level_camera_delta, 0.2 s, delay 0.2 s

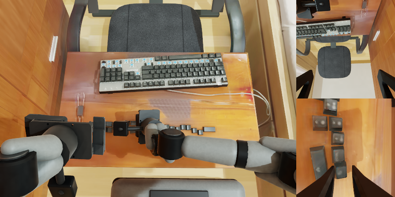R -33 833 219, -34 85 39, 2 -41 91, 24. L -149 502 132, 0 82 57, -100 -2 4, 89. Camera 852, -1 94 34, 100 1 0

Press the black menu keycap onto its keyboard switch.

R500503498499500499484 L500500500
